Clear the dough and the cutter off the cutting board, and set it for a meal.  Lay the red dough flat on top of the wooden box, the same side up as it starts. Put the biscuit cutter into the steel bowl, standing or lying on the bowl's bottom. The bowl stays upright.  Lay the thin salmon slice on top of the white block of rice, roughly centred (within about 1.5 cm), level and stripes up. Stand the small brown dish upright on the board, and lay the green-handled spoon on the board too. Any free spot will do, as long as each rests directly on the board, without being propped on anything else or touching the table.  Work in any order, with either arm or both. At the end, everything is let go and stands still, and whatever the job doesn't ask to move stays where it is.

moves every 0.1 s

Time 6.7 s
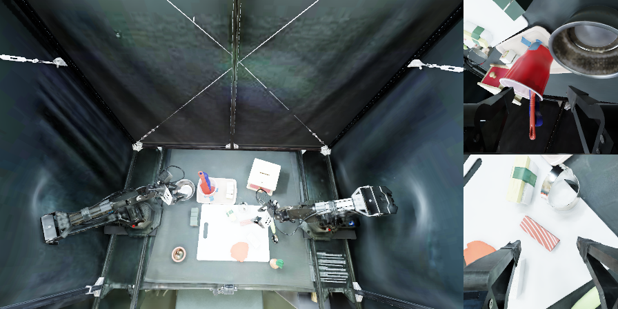C563 R530758295439578509557536574063 L441746322571565526438541567062

R495500495499502496470
R490501489497504493470
R481498480495506489482
R474495475494508486500
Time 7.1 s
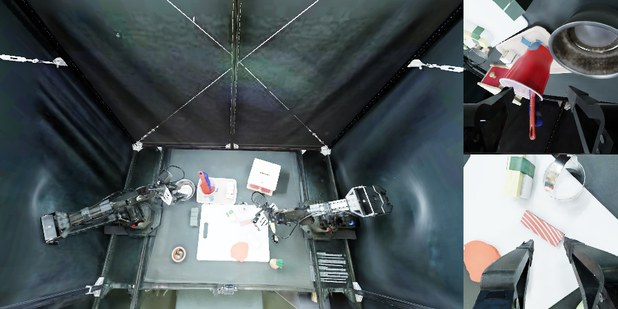C563 R529760292447584510564532570033 L441746322571565526438541567062

R471496471493509484500
R470497470493510483500
R471499470493510483500
R471500470493510483500
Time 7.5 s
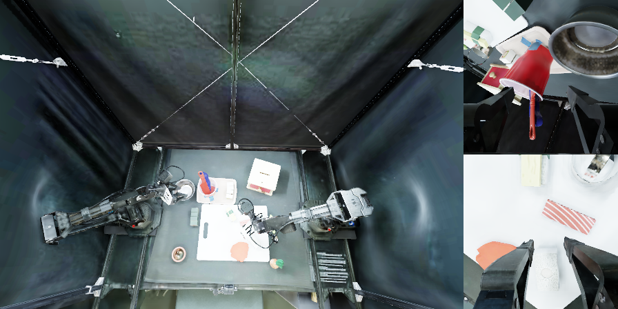C563 R519761280472596508578518559033 L441746322571565526438541567062

R471501471493510483500
R471501470493511483500
R473503473493510485500
R477504476494509488500
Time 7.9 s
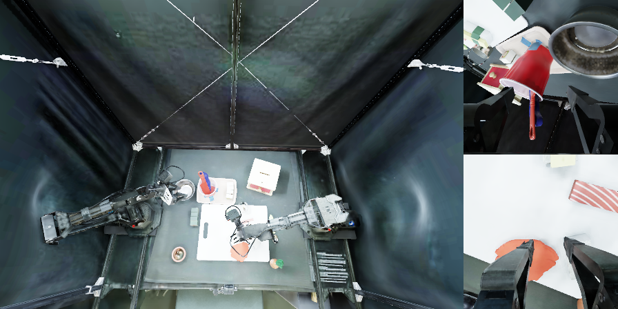C563 R512766271495600503587503549033 L441746322571565526438541567062

R483501484495506494500
R487502490497504497500
R489504492498503499500
R491504494498503500500
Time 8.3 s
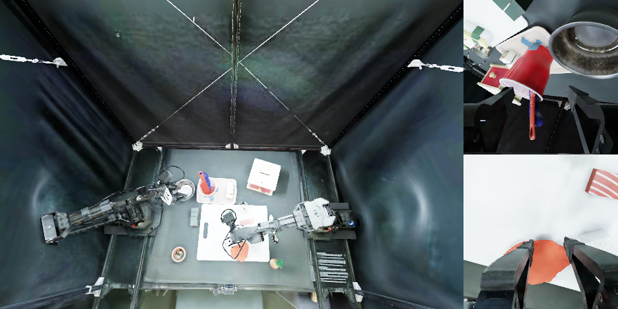C563 R509770268503600501589497545033 L441746322571565526438541567062

R492499496498502501500
R492498497499502502500
R492497498499502503500
R493499499499501503500
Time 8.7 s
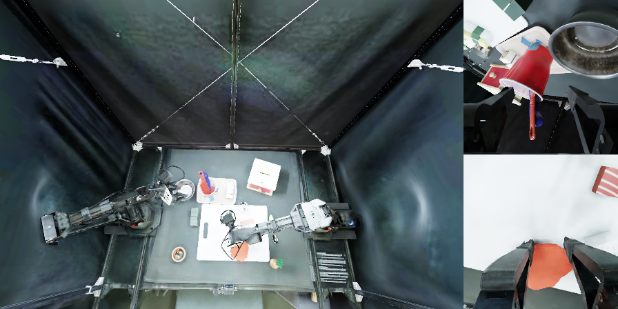C563 R509773267504600500589496544033 L441746322571565526438541567062

R493499499499501503500
R495500499499501503500
R496500499
R497498499
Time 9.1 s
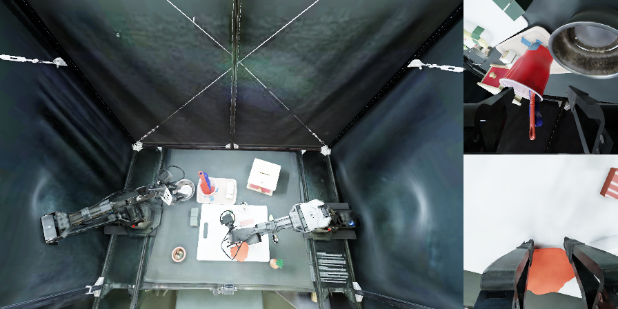C563 R508775267503600500590498544033 L441746322571565526438541567062

R498496500
R498495500
R498494500
R498494500
R498494499
R498494500
R498494500
R498494500
R498494500
R498493500
R498493500
R498494499
R499494495
R500494491
R503494484
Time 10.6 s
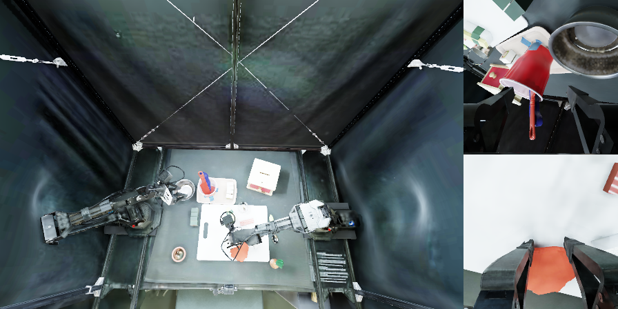C563 R508775265503600500590498544033 L441746322571565526438541567062

R505494480
R508494476
R509493473
R508492476
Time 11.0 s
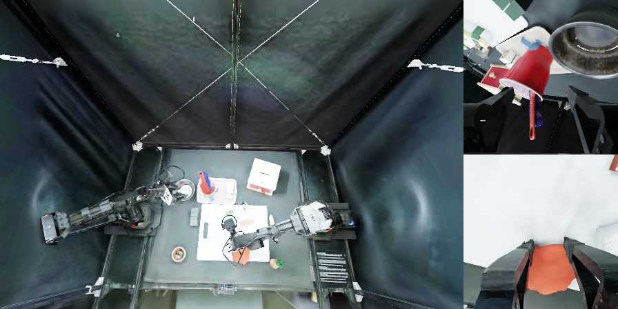C563 R509776261502600501590498543033 L441746322571565526438541567062

R507491480
R504481487
R502470493
R498460498
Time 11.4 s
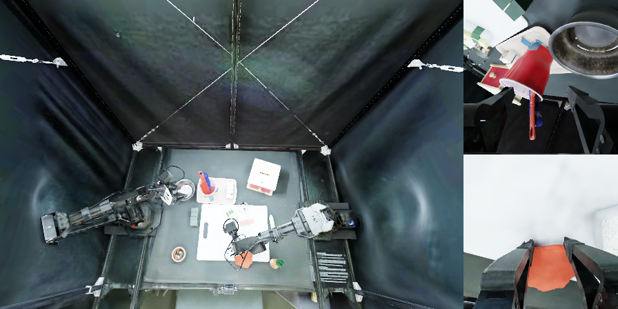C563 R513774258505600501590495544033 L441746322571565526438541567062

R492452501499500504500
R490461501498501505500
R492472501498501505500
R492479501498501505500
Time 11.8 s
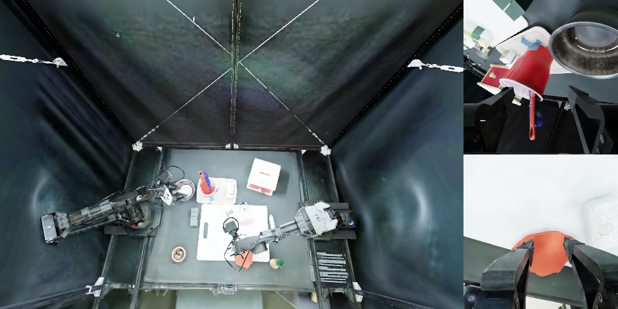C563 R513768258506600501590494544033 L441746322571565526438541567062

R492481500499501505500
R492481500499501505500
R492481500499500505500
R491481501498501505500
R491481501498501505500
R491481500498501505500
R491481500498501505500
R491482501499501505500
R492482501499501505500
R492482501498501505500
R492482500498501505500
R492482500498501505500
R494482499501498504500 L505499499502504500486
R495481497503494503500 L510498497504507500486
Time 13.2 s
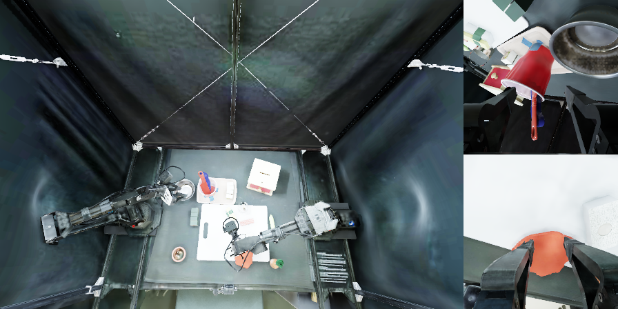C563 R512767258506600502589494544033 L441746322572565526439540569057

R496480494506488502500 L517497496507512501492
R498481490509484501500 L523495494509517501500
R500484489510483500500 L527492492510520500500
R500486489511482500500 L529491493510519500500
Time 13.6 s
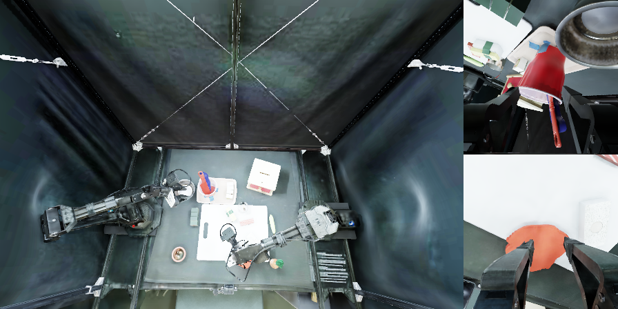C563 R514764255507599515578486561033 L447746320574565518454528584050

R500487491511482500530 L530491493510519499500
R499487491511482500530 L530491493510519499500
R500487491511483499518 L530491493509519499500
R500487490511483499500 L530491493509519500500
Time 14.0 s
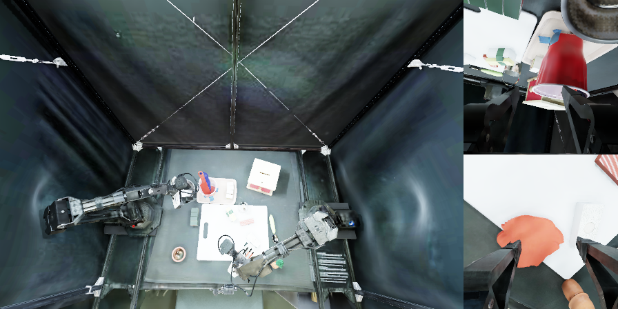C563 R515763253506596528564475573062 L455745319576564510473517595050

R500487490511482500500 L529492492509519500500
R500487490511482500500 L529492491510520500500
R499487490511482500500 L529492492510520499500
R500487490511483500500 L530492492510520499500
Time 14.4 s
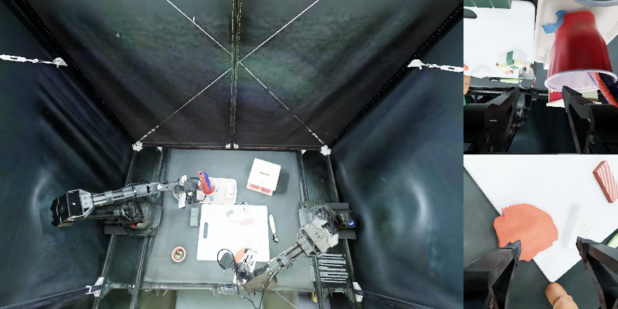C563 R517762249501589545542459581062 L465744317576565500499502600050

R499487490511483500500 L530492493509519499500
R499487490511483500500 L530492492510520500500
R499488490511482500500 L529492492510521500500
R500489490511482500500 L529492492511521499500
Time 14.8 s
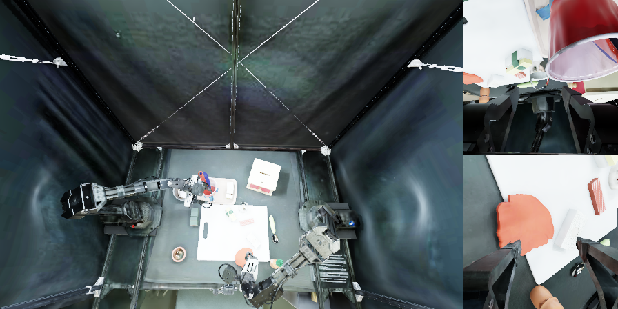C563 R519761246493582557521446581062 L474744316573568490523490597050

R500489489510483500500 L529493493511521499500
R501491490511483499500 L529492493510521499500
R502492492511483499500 L529493493510521499500
R502494493511482499500 L529493494511521499500
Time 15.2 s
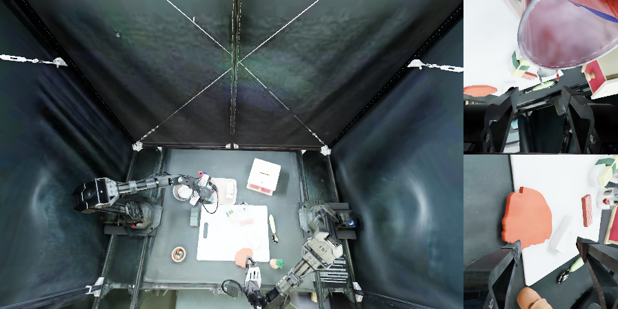C563 R520761242482574565501434575062 L483745315568571482546479586050

R502495493511482499500 L529493494511521499500
R502497493512482499500 L529492493511521499500
R501497493512482499500 L528493494511521499500
R501498493511483499500 L528493493511521499500
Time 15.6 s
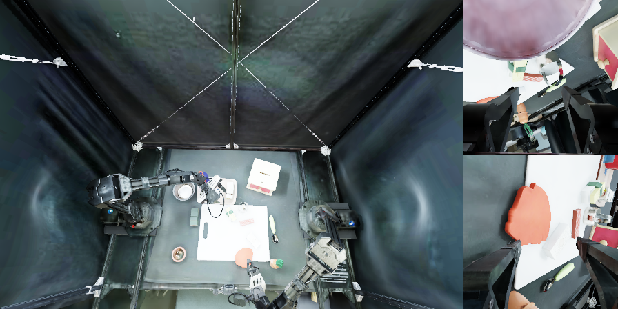C563 R521762239469565570481424562062 L492746314561575476565469569050

R501499493511483499500 L528492495511520499500
R501500494511483499500 L528492494511521499500
R501499494509485499500 L528492494511521499500
R500498495506489500500 L527492494510520499500
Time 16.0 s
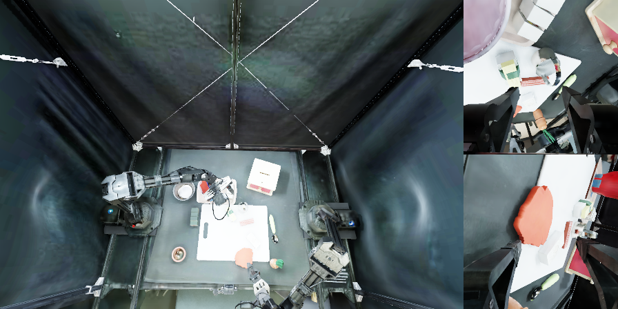C563 R523764237458557571467418547062 L501747314553580472580463547050

R499496498503494501500 L520490494507514498500
R498494500 L518489494506511498500
R498493500 L517488494506511498500
R498493500 L517488494506511498500
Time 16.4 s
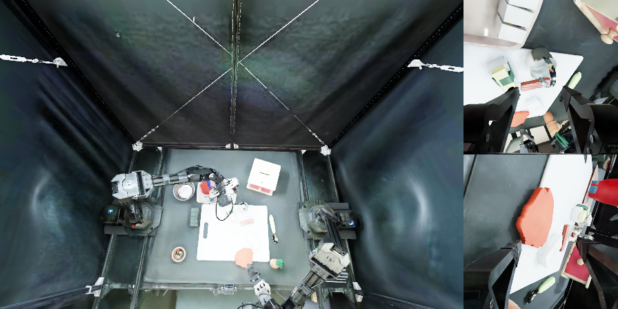C563 R523765236455555570465417543062 L505748314548583471586462534050

R498493500 L515488494505510497500
R498493500 L512487493503507497500
R498493500 L511487494502506497500
R498493500 L512487494503506497500
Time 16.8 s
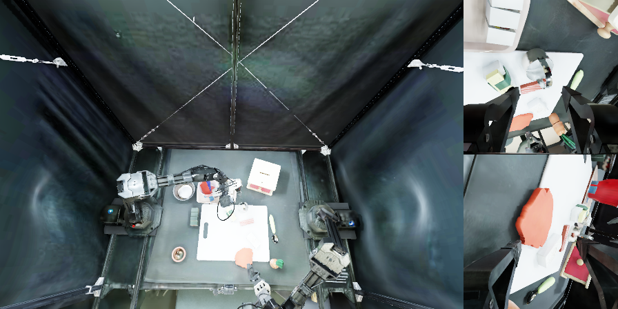C563 R522765236455555570465417543062 L509749314545584471589461524050

R499494500 L512487494504507497500
R499495500 L512487493503507498500
R499495499 L509487493502505497500
R499495500 L506486493501503497500
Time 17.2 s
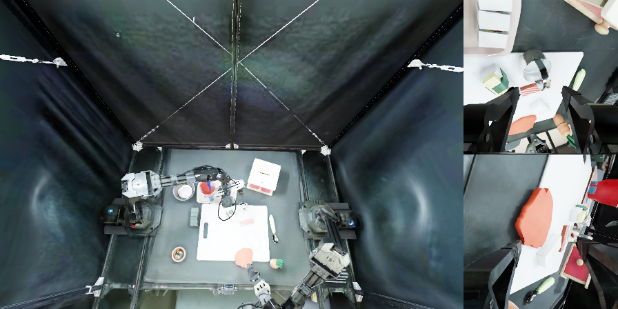C563 R522765236455555570465417543062 L511749314543586471590461518050

R499495500 L505485494501502497500
R499495500 L505486494500502497500
R499495500 L505485494500501497500
R499495500 L505485493500501497500
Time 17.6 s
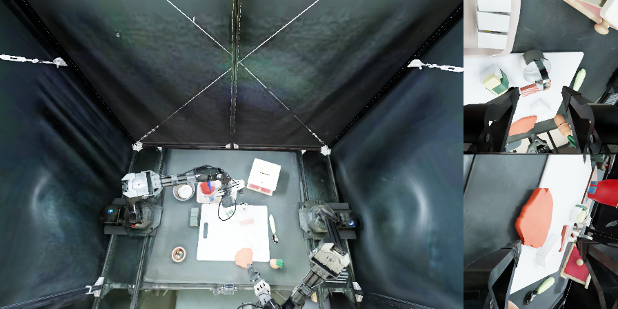C563 R522765236455555570465417543062 L511749314543586471590461517050

R499495500 L505485494500501496500
R499494499 L505485494500501496500
R499495500 L505485493500501497500
R499497499 L504486494500501497500
R499498500 L504485493500501497500
R500498500 L504486493500501497500
R499498500 L504486494500501497500
R500498500 L504486493500501497500
R500498500 L504486493500501497500
R500498500 L504486493500501497500
R499497499 L504486493500501497500
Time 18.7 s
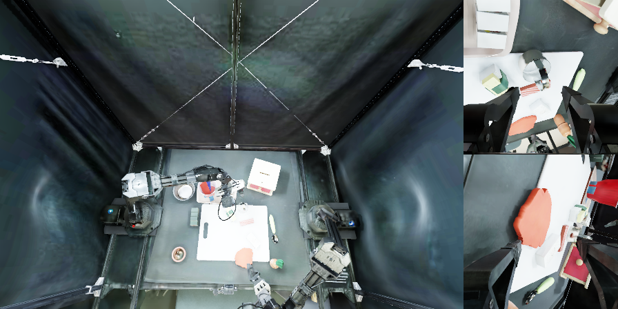C563 R522764236455555570466417543062 L511749314543586471590461517050

R499497499 L504486493500501497500
L504486495500501497500
L504486497500501497500
L504486497500500497500
